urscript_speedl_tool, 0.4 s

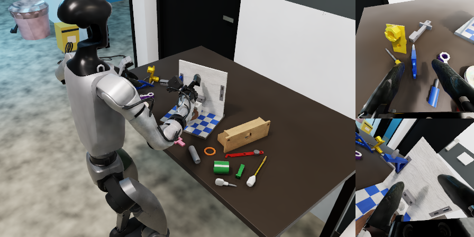R 54 631 1060, 16 5 99, 57 -82 -5, 71. L -184 733 1262, 79 56 27, 34 -3 -94, 56. Camera 783, 0 60 80, 100 0 0

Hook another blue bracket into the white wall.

speedl(in_tool([0.000, 0.000, 0.000, 0.00, 0.00, 0.00]), a=5) # right
rq_move(0) # right
speedl(in_tool([0.000, 0.003, -0.002, -0.01, 0.01, 0.00]), a=5) # left
rq_move(52) # left
